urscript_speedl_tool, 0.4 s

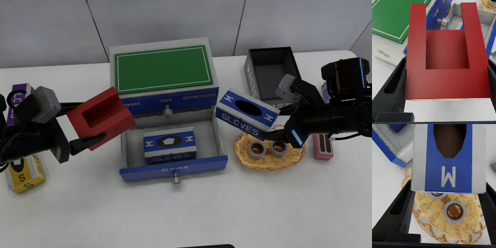R 191 540 290, -58 75 32, 54 7 84, 68. L -186 473 259, 73 43 53, 55 8 -83, 76. Camera 686, 0 88 47, 100 0 0

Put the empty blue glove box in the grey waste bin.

speedl(in_tool([0.006, 0.110, -0.025, -0.47, -0.06, 0.50]), a=5) # right
rq_move(107) # right
speedl(in_tool([0.000, -0.001, 0.000, 0.00, 0.00, 0.00]), a=5) # left
rq_move(87) # left
